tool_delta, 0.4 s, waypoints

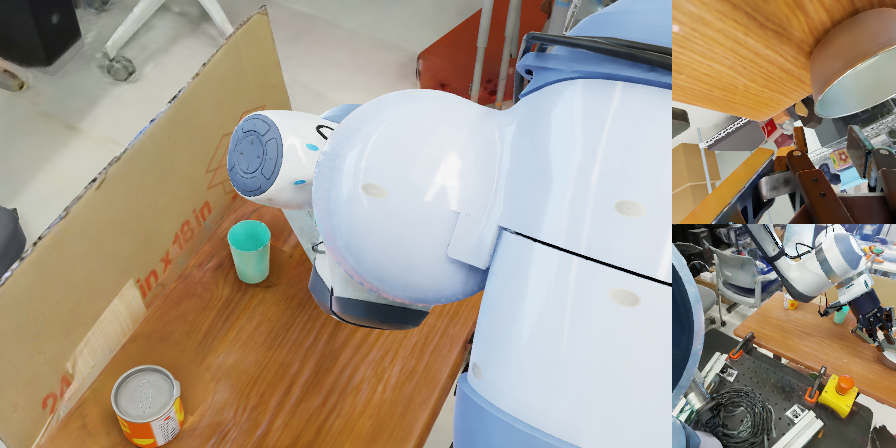R 107 709 692, 51 66 56, -49 -31 82, 36. Camera 798, 0 75 66, 100 0 0

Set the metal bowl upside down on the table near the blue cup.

R515501556497499499499
